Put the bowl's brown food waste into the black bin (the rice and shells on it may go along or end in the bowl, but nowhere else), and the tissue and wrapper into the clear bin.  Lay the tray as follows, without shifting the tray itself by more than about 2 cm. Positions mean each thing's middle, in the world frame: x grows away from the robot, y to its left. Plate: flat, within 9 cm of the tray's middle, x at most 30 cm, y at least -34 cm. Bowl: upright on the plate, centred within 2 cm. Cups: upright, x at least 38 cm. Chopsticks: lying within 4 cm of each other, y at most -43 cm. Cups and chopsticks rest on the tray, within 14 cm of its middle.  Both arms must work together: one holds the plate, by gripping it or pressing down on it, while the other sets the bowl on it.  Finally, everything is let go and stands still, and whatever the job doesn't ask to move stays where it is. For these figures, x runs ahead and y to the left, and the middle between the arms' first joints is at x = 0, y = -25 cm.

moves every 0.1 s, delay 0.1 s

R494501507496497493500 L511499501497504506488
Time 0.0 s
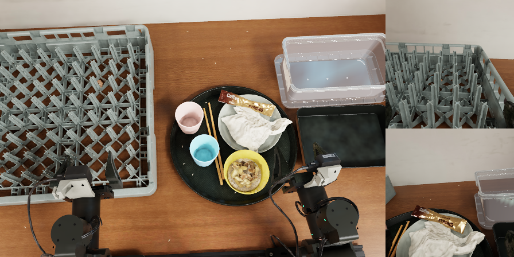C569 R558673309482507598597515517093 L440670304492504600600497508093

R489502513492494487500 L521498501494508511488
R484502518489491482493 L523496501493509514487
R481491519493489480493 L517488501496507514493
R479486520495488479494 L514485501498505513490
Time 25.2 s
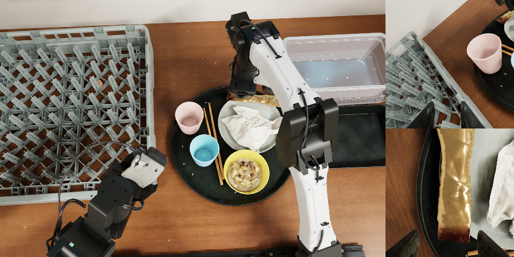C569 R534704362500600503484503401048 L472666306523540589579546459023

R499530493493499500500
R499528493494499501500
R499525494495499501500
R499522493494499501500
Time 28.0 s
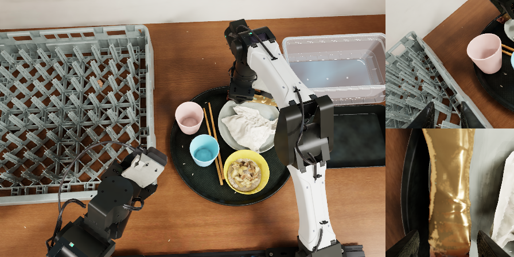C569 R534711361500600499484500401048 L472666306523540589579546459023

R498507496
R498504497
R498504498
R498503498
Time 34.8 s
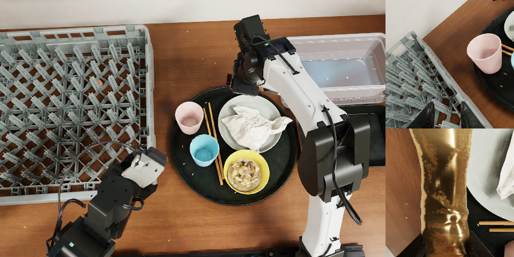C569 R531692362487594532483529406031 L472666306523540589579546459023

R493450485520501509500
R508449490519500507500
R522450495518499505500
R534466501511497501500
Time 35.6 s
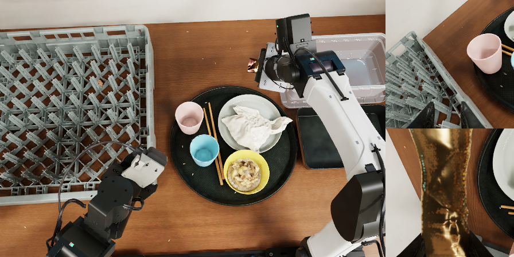C569 R543672362481582554481550416031 L472666306523540589579546459023

R530498511498494495500
R538500514497494493500
R529498512499495495500
R527497511500495494500
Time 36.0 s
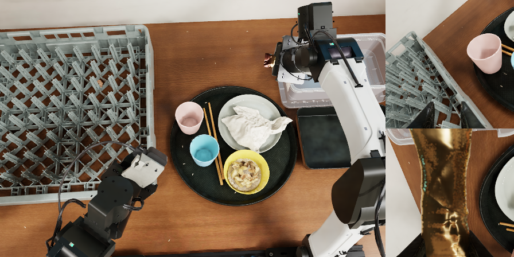C569 R554672365483586549486547413031 L472666306523540589579546459023

R530497511499495494500
R538498514498495493500
R531499512499496495500
R530499512499495494500
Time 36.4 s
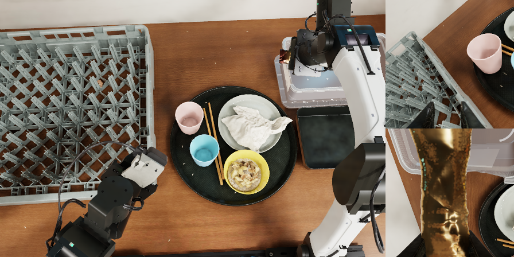C569 R564673369487588545491544411031 L472666306523540589579546459023

R532498512498495494500
R539498515498495493500
R531499511499496494500
R530504511498495494500
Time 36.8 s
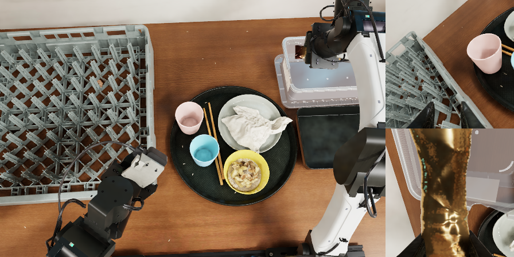C569 R575674373490591541496540409031 L472666306523540589579546459023

R532508511497495493500
R538512514496495492500
R531510509497497493500
R524518507497498494500
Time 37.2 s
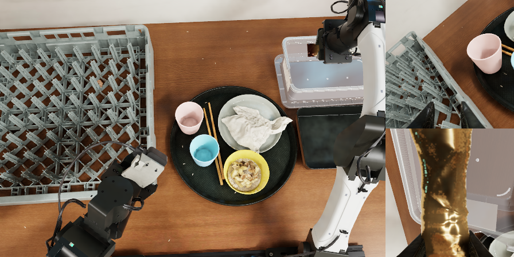C569 R584677376492593535502536407031 L472666306523540589579546459023

R517526504497498495500
R516535504496498495500
R512529502496499496500
R510537497494500497500
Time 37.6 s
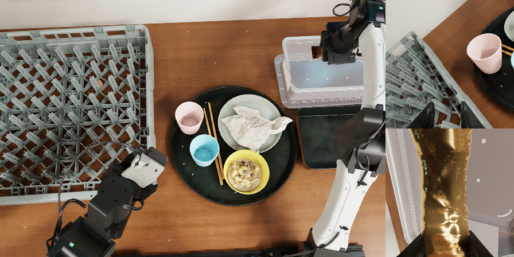C569 R588684379494594533505534406031 L472666306523540589579546459023

R508541496494500497500
R506546495493500497500
R506539494493500498500
R505535495494501498500
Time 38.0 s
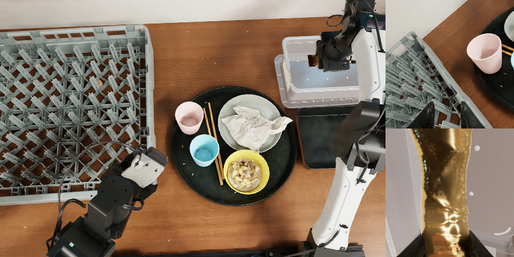C569 R589695379495596529506529405031 L472666306523540589579546459023

R505529496496501498500
R505527496496501498500
R504526495496501498500
R504524495496501498500
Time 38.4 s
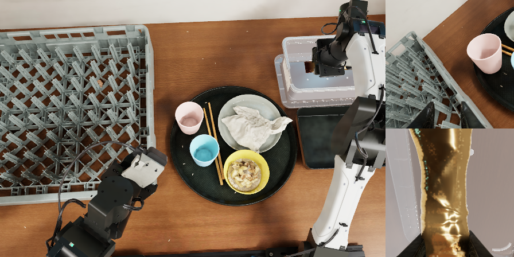C569 R590703379495596526506526404031 L472666306523540589579546459023

R504521494496501498500
R504518495497500498500
R503517495497500498500
R503518495497500498500
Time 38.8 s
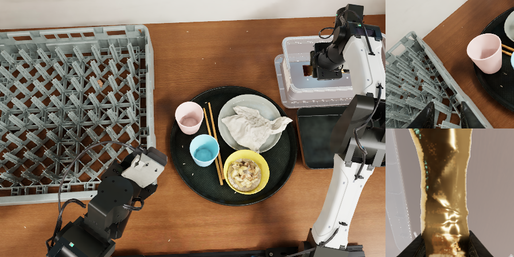C569 R590706379495597525506525403031 L472666306523540589579546459023

R503519495497501498500
R503516495497501498500
R503513495497501498500
R503510495498501498500
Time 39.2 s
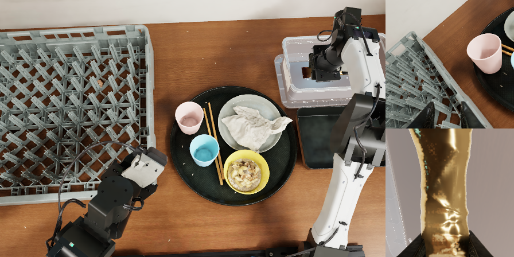C569 R590709379496597524506524403031 L472666306523540589579546459023

R503508495
R503508495
R503506496
R503506496
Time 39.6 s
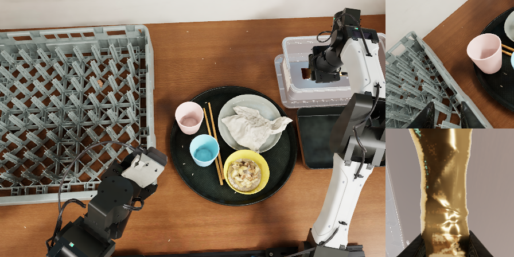C569 R590710379496597523506524403031 L472666306523540589579546459023

R503506496
R503506496
R503506496
R503506496
R503506496
R503504497
R502501499
hold
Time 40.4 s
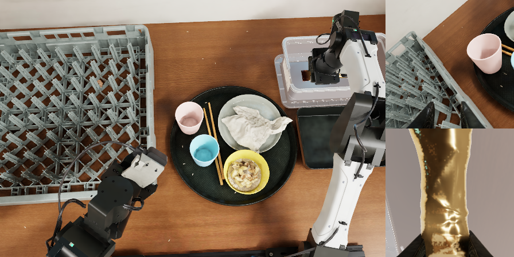C569 R591712378497597522506522403031 L472666306523540589579546459023

hold
hold
R500500500500500500519
R500500500500500500519
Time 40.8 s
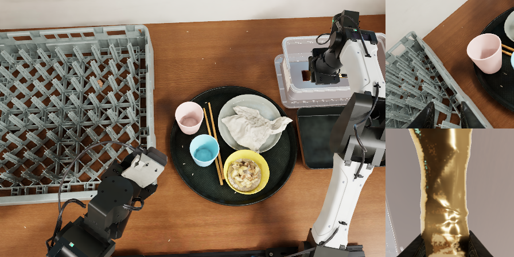C569 R591712378497597522506522403035 L472666306523540589579546459023

R500500500500500500511
hold
hold
hold
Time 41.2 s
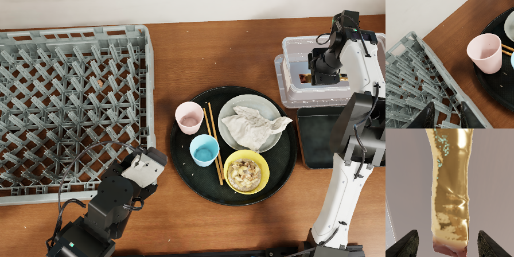C569 R591712378497597522506522403049 L472666306523540589579546459023

R501486504503500499500
R502473509506500499500
R502451505508500499500
R502430502510500499500
R501411500513500499500
R502420505514500499500
R502418503515500499500
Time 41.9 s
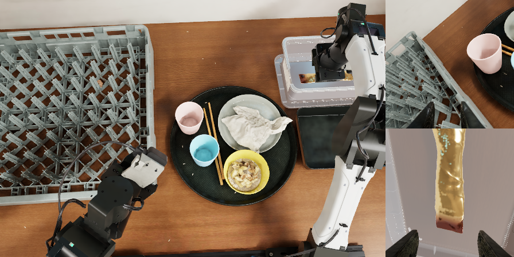C569 R591700376498597524506524403049 L472666306523540589579546459023

R492430487510500499500
R482434474508500498500
R475447466507501497500
R470465463504501496500
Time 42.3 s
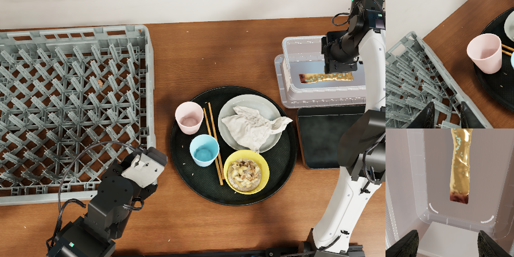C569 R589683372500595531507531405049 L472666306523540589579546459023

R469482465501502496500
R471492465499502496495
R473493465500503495495
R474489465501504495500
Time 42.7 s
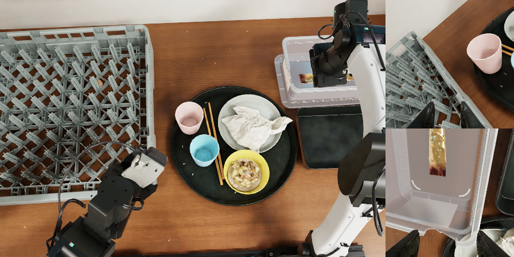C569 R579681360503596529509528404046 L472666306523540589579546459023

R483485477503503496500
R484485478503504496500
R482489474502504496500
R475492467501503496500
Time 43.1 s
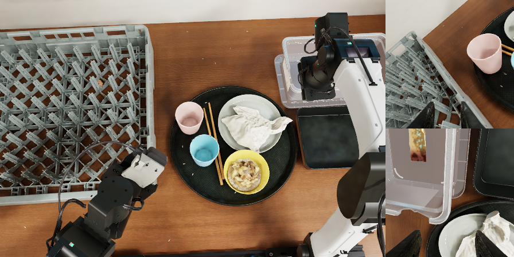C569 R572681351508596527509526404045 L472666306523540589579546459023

R482489477502503497500
R484489477502504497495
R483492472501504496495
R476495464500503496500
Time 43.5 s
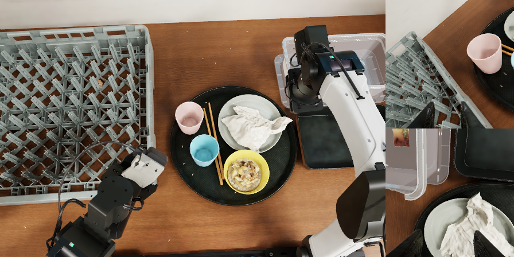C569 R565681343512596525509524403042 L472666306523540589579546459023

R484492475501503497500
R487500478502504497500
R488511477501505497500
R484516475501504497500
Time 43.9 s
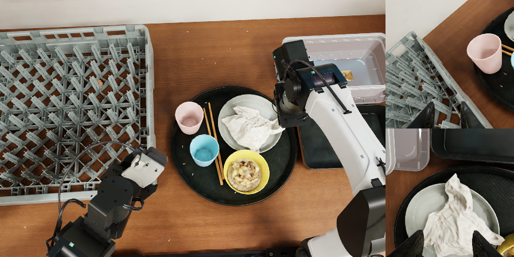C569 R558684334515596522510521403041 L472666306523540589579546459023

R489507484502503498500
R496506493504503499500
R500507499505503500500
R501510497503502500500
